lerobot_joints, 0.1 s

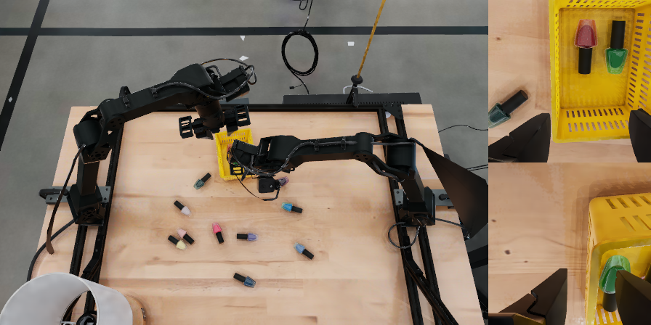R joints -10 122 90 -42 18 -110, 144 -15 62, 36 19 -91, -14 98 15, 23. L joints 29 117 112 -78 2 -71, 184 87 166, 1 -12 -99, 16 -98 12, 39. Camera -281 6 1031, 41 1 -91, 1 -100 -1
{"right_j1.pos": -10.3, "right_j2.pos": 121.8, "right_j3.pos": 90.4, "right_j4.pos": -42.5, "right_j5.pos": 18.0, "right_j6.pos": -109.6, "right_grip.pos": 29, "left_j1.pos": 28.9, "left_j2.pos": 117.3, "left_j3.pos": 111.6, "left_j4.pos": -77.9, "left_j5.pos": 2.2, "left_j6.pos": -71.2, "left_grip.pos": 48}

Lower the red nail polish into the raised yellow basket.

{"right_j1.pos": -9.6, "right_j2.pos": 120.1, "right_j3.pos": 91.0, "right_j4.pos": -44.7, "right_j5.pos": 18.3, "right_j6.pos": -108.7, "right_grip.pos": 31, "left_j1.pos": 28.5, "left_j2.pos": 116.3, "left_j3.pos": 112.3, "left_j4.pos": -80.2, "left_j5.pos": 1.3, "left_j6.pos": -71.8, "left_grip.pos": 54}
